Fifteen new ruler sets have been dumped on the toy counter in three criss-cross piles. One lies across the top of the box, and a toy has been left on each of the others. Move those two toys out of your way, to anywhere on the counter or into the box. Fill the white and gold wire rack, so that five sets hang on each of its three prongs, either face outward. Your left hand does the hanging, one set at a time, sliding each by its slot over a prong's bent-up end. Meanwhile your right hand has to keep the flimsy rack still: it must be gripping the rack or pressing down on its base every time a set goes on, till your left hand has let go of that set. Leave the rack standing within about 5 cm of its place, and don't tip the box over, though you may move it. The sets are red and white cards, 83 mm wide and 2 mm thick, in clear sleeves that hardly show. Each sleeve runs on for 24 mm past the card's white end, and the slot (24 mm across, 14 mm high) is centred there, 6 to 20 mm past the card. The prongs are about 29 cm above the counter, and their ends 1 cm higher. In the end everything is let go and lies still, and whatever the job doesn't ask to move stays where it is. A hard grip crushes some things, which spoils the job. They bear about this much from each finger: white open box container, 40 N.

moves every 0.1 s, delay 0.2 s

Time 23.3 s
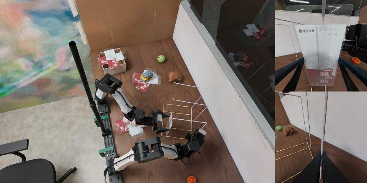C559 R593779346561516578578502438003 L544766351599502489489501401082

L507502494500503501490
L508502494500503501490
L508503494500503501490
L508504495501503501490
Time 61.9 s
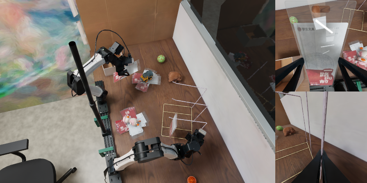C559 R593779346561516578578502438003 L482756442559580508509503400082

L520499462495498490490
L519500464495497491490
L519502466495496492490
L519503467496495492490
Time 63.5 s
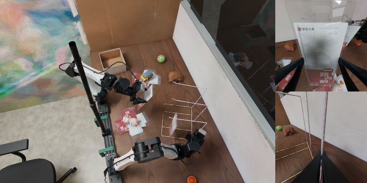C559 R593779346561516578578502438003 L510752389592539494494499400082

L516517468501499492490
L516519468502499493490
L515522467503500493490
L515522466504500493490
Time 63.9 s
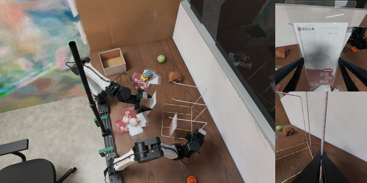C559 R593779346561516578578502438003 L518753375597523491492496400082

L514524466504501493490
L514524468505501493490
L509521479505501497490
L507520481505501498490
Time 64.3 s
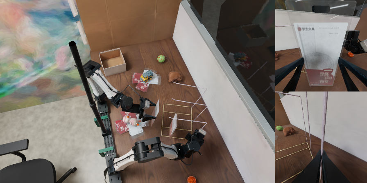C559 R593779346561516578578502438003 L524756365599512489489496401082

L508511480502501495490
L508512478502501495490
L508511480503501497490
L506503485502501497490
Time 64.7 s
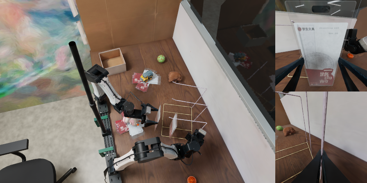C559 R593779346561516578578502438003 L526761359599506488488498401082

L508498487501501497490
L509497488
L510498488
L510499488499501498490
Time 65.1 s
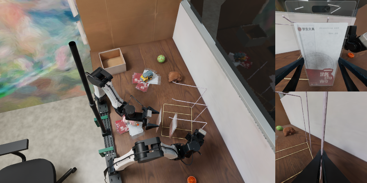C559 R593779346561516578578502438003 L529764356599504487487501401082

L510499488499501497490
L510500488
L507500489
L505498491
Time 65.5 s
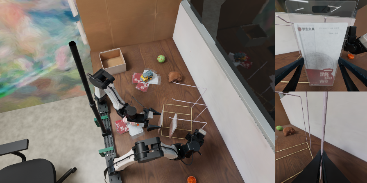C559 R593779346561516578578502438003 L531764354599503487487501401082

L504497492
L504497493
L504498493
L502499494
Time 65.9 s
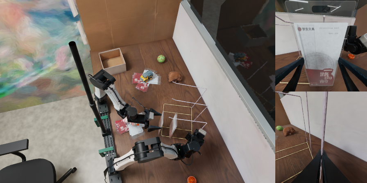C559 R593779346561516578578502438003 L531764353599503487487501401082

L501500496
L500499497
hold
hold
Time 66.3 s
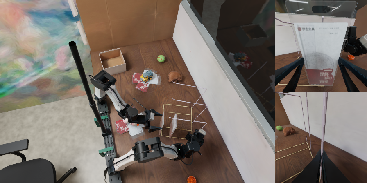C559 R593779346561516578578502438003 L532764352599502487487501401082

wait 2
L504501499
L507500499500501500490
L508501499
L508500499
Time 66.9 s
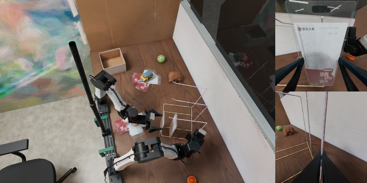C559 R593779346561516578578502438003 L533764352599502487487500401082

L510501501500501500490
L511501502
L508502502
L505501502
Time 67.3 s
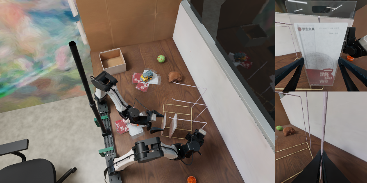C559 R593779346561516578578502438003 L535764350599501485485500401082

L503501503
L503500503
L502501504
L502501504
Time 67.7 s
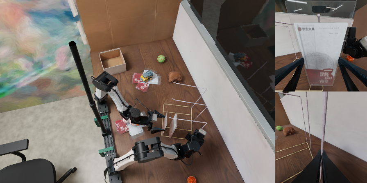C559 R593779346561516578578502438003 L536764350599501484484500401082

L502501503
L501501502
hold
hold
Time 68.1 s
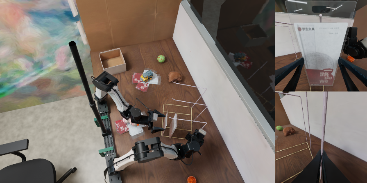C559 R593779346561516578578502438003 L537764351599501485485500401082

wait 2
L502501500
L504501500
L506501499
L506500499
L506500498
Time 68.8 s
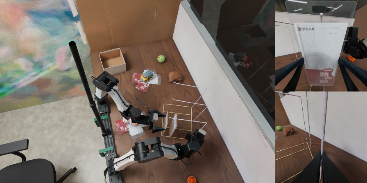C559 R593779346561516578578502438003 L538764351599501485485500401082

L506500498
L508503498
L510506498
L512507498
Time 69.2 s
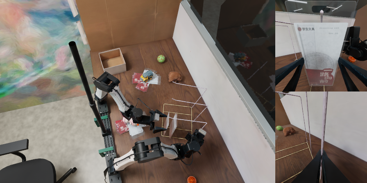C559 R593779346561516578578502438003 L540764351599502485485500401082

L512505498
L510503497
L506501498
L506500498
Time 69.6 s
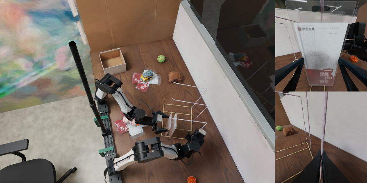C559 R593779346561516578578502438003 L544767351599503485485501401082

L507500498
L509500498
L509500498
L507500499
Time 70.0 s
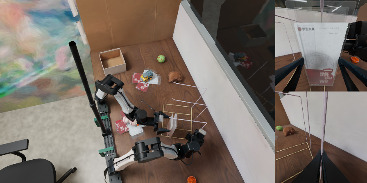C559 R593779346561516578578502438003 L545768350599502485485500401082

L504500499
hold
hold
hold
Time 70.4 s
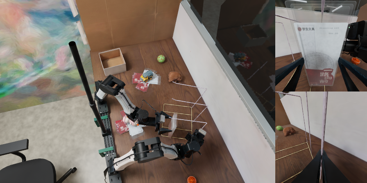C559 R593779346561516578578502438003 L547768350599502485485500401082

hold
hold
hold
L500500500500501500514
L500500500500501500510
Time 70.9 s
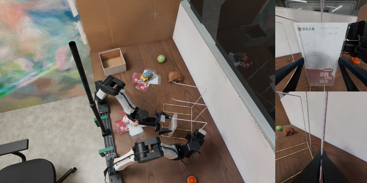C559 R593779346561516578578502438003 L547768350599502485485500401082

L499500500500500500507
hold
L491500501
L482500502
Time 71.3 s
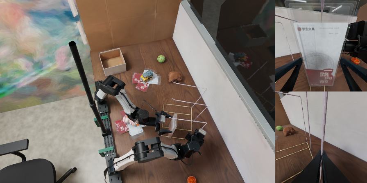C559 R593779346561516578578502438003 L548768350599502484484500401091

L470502504500500502500
L460501507
L458493508500500508500
L460493511501500515500
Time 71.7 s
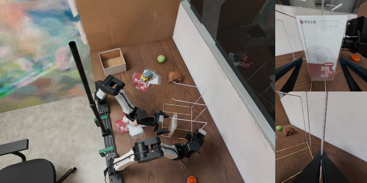C559 R593779346561516578578502438003 L544771351599504484484501401091

L462493514499500519500
L463492514497500518500
L464496512497501519500
L464500510497502520500
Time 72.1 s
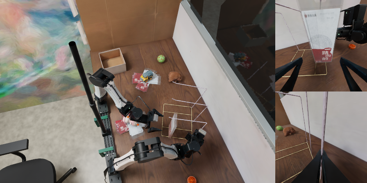C559 R593779346561516578578502438003 L532772354595526484482506402091

L466498507496502520500
L469492503495502518500
L471487501494502517500
L472489502495502518500
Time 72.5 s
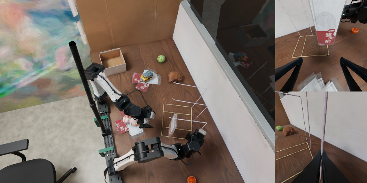C559 R593779346561516578578502438003 L518778361582556487480507402091

L472491503496502519500
L472492503497502519500
L473494505497501518500
L474494506498500518500
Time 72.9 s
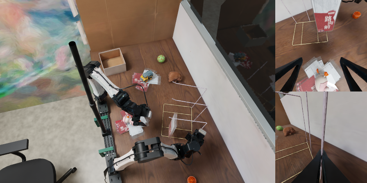C559 R593779346561516578578502438003 L508779364563577488475505403091

L474496507499500519500
L475497507500501519500
L475502507501501520500
L475508507502501522500
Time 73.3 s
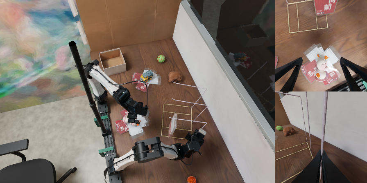C559 R593779346561516578578502438003 L499779367546589490473503404091

L476510506503502522500
L476511506503502522500
L478511505504503521500
L481511505504503519500
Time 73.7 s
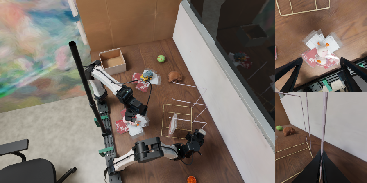C559 R593779346561516578578502438003 L491782371521598495472502404091

L486509503502502515500
L492508502501501508500
L496508500500501504500
L496508501
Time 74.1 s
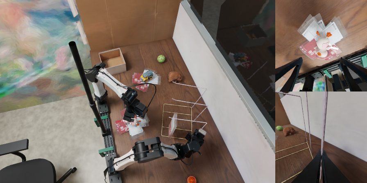C559 R593779346561516578578502438003 L485786373501600500470500405091

L496510502
L495512503
L493515505502500503500
L491516506502500503500
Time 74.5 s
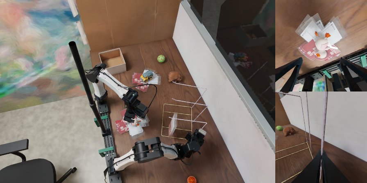C559 R593779346561516578578502438003 L486787372501600499469499405091

L491512507502500503500
L491509507502500503500
L492507506502500503500
L493506506502499503500
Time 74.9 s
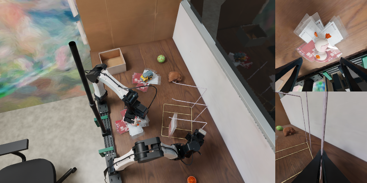C559 R593779346561516578578502438003 L486789372500600498469499405091

L493506506502499502500
L493506506502499502500
L494505505
L497502503
hold
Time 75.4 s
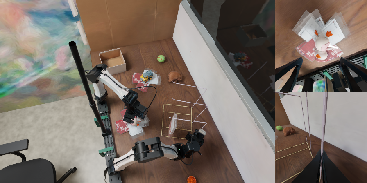C559 R593779346561516578578502438003 L484791373499600500469499405091

hold
hold
hold
L496507500500502500500
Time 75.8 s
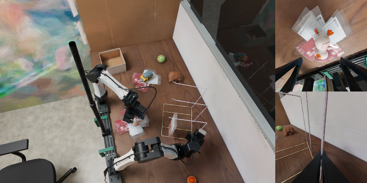C559 R593779346561516578578502438003 L484791373498600500469500405091

L493515500500504500500
L491522501500505500500
L492524500500505500500
L494517499500505500500
L495515499500504500500
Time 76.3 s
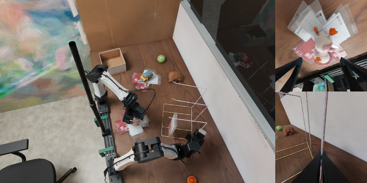C559 R593779346561516578578502438003 L482799374498600500469499405091

L497516498500504500500
L496517498501503501500
L496516498501503502500
L496515498501503502500
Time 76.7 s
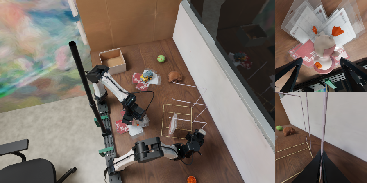C559 R593779346561516578578502438003 L482802375500600499468499405091

L496514498501503502500
L496513498501503502500
L496513498502503502500
L496513499502503502500
